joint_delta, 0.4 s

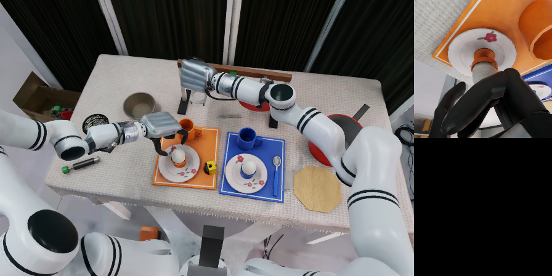R joints 71 -104 60 -50 154 22 28, 551 104 200, 48 -2 -87, 3 100 -1, 48, tips -25 95 122, -41 134 137, -37 79 86, -44 88 62, -63 86 55. L joints -46 -65 -6 -97 97 33 -6, 343 155 98, -34 -36 -87, 73 -68 0, 53, tips 7 88 123, 25 132 144, 24 83 82, 40 84 70, 57 81 61. Camera 5 1 834, 47 7 -88, 15 -99 0

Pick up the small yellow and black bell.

R423565468304478412512508t500501499i500500500r500500500l500500500 L500500500500500500500506t500500500i500499500m500500500
